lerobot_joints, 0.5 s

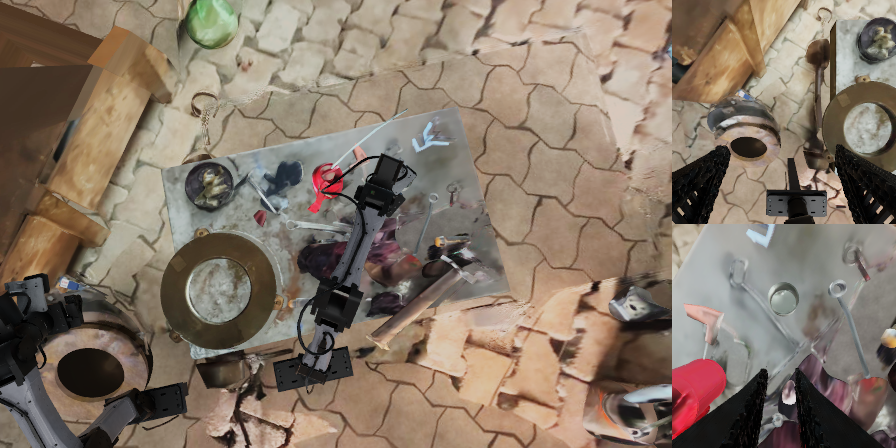R joints -33 124 114 -60 7 20, 410 -519 129, 21 -28 -94, -82 -58 -1, 27. L joints 13 78 98 -84 5 11, 276 281 306, 45 2 -89, 1 -100 -2, 94. Camera 117 -317 1457, 18 -4 -98, -21 -98 0
{"right_j1.pos": -33.2, "right_j2.pos": 124.4, "right_j3.pos": 113.7, "right_j4.pos": -59.7, "right_j5.pos": 6.9, "right_j6.pos": 20.3, "right_grip.pos": 29, "left_j1.pos": 12.7, "left_j2.pos": 77.5, "left_j3.pos": 98.0, "left_j4.pos": -83.8, "left_j5.pos": 5.0, "left_j6.pos": 10.9, "left_grip.pos": 100}

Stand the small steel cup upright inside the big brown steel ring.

{"right_j1.pos": -35.5, "right_j2.pos": 137.9, "right_j3.pos": 129.1, "right_j4.pos": -60.9, "right_j5.pos": 12.0, "right_j6.pos": 28.9, "right_grip.pos": 29, "left_j1.pos": 12.7, "left_j2.pos": 77.5, "left_j3.pos": 98.0, "left_j4.pos": -83.8, "left_j5.pos": 5.0, "left_j6.pos": 10.9, "left_grip.pos": 100}
